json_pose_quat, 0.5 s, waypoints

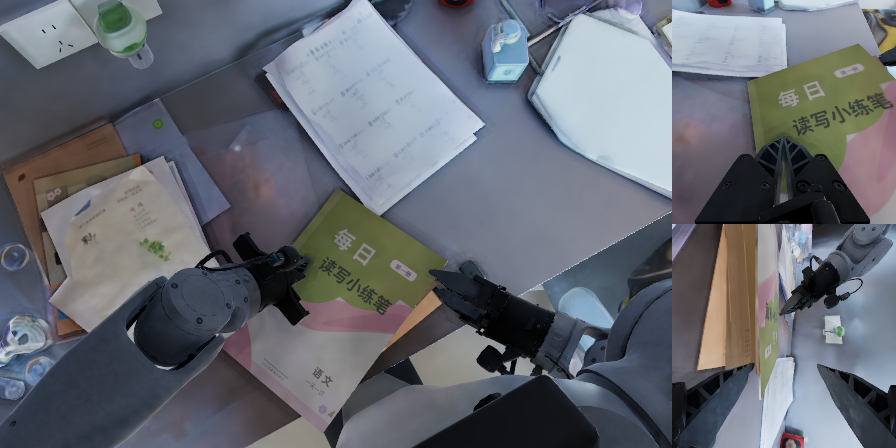R 147 -149 80, 83 51 -22, 21 8 97, 72. L 266 2 29, 11 -61 -78, -98 -18 -1, 0. Camera 133 17 837, 20 -11 -97, -47 -88 0
{"right": {"position": [0.147, -0.149, 0.080], "rotation": [0.294, 0.398, 0.672, 0.552], "gripper": 0.072}, "left": {"position": [0.266, 0.002, 0.029], "rotation": [0.210, 0.723, -0.606, 0.255], "gripper": 0.000}}

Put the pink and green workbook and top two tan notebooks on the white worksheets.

{"right": {"position": [0.153, -0.139, 0.080], "rotation": [0.267, 0.374, 0.680, 0.571]}, "left": {"position": [0.263, 0.003, 0.027], "rotation": [0.210, 0.726, -0.606, 0.248]}}
